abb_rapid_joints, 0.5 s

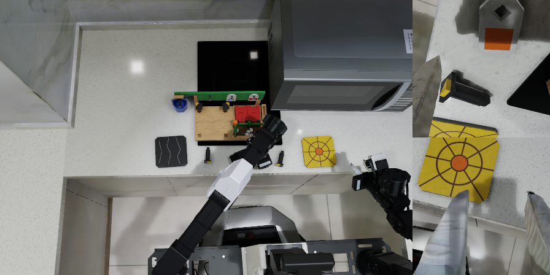R joints 10 81 -29 -12 1 -1, 302 -266 166, 76 16 -63, 20 -98 0, 40. L joints -39 152 -140 71 -8 -148, 370 29 47, 5 -13 -99, 95 32 0, 76. Camera 59 219 1336, 28 -1 -96, -3 -100 0
T_ROB_R: MoveAbsJ [10.0,81.3,-28.9,-12.3,1.0,-0.9], vmax, fine, tool0;
T_ROB_R: g_MoveTo 40.1;
T_ROB_L: MoveAbsJ [-38.9,152.0,-139.9,70.5,-7.6,-148.3], vmax, fine, tool0;
T_ROB_L: g_MoveTo 75.9;

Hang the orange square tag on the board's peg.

T_ROB_R: g_MoveTo 40.7;
T_ROB_L: MoveAbsJ [-39.2,150.4,-130.5,62.6,-7.7,-148.0], vmax, fine, tool0;
T_ROB_L: g_MoveTo 58.2;
